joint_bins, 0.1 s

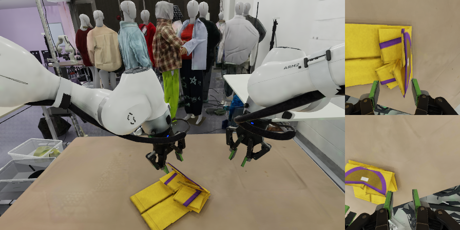R joints 36 -27 -16 -147 8 125 54, 376 -231 165, 1 27 -96, -60 -77 -22, 31. L joints -62 -2 15 -128 -3 139 -85, 389 -18 140, 13 -21 -97, 62 -74 24, 54. Camera -129 -52 567, 91 4 -42, 2 -100 -6

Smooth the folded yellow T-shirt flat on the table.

128 128 128 128 128 128 128 94 126 135 127 130 128 134 124 168
